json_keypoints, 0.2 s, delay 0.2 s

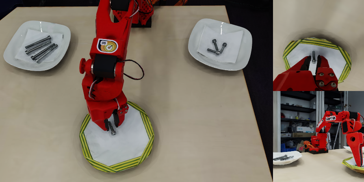R 301 -34 20, 23 -4 -97, -39 91 -13, 13. Camera 460 10 457, -47 0 -88, 0 100 0
{"arm": {"points": [273.1, -29.0, 137.1, 306.9, -48.4, 22.4, 294.2, -18.7, 18.3]}}

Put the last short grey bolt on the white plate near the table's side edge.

{"arm": {"points": [273.1, -28.9, 132.6, 304.6, -42.5, 17.2, 296.8, -24.3, 14.6]}}
